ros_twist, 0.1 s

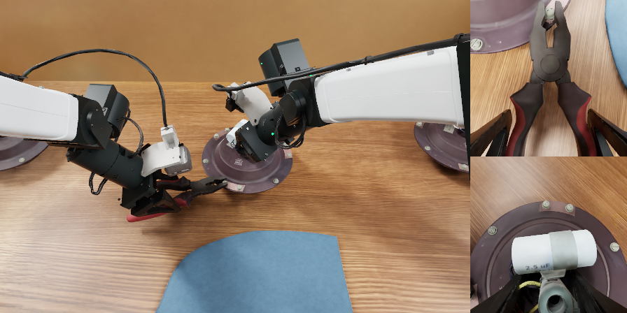R 437 -7 87, 42 44 -80, 75 -66 3, 39. L 343 129 48, 13 -57 -81, -98 -21 0, 68. Camera 1 -1 531, 67 3 -74, 3 -100 -1

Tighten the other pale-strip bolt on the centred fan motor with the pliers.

right_twist: {linear: {x: 0.000, y: 0.000, z: 0.000}, angular: {x: 0.00, y: 0.00, z: 0.00}}
right_gripper: {position: 0.031}
left_twist: {linear: {x: -0.001, y: -0.003, z: -0.035}, angular: {x: -0.46, y: -0.10, z: -0.01}}
left_gripper: {position: 0.062}
